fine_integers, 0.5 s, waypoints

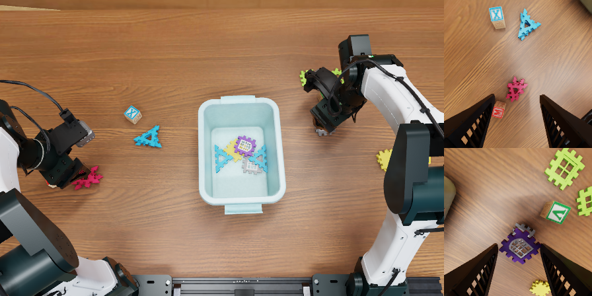R 397 -215 61, 10 11 -99, 64 -77 -2, 63. L 269 362 110, 20 -26 -94, -72 -69 4, 68. Camera 13 33 896, 34 1 -94, 0 -100 -1
39748,-21483,6149,-28877,-10329,-1941,6263,26947,36194,10966,27072,-11525,4403,6794

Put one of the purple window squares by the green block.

39783,-22053,2122,-29456,-9213,-1411,5577,26959,36177,10969,27054,-11551,4423,6780
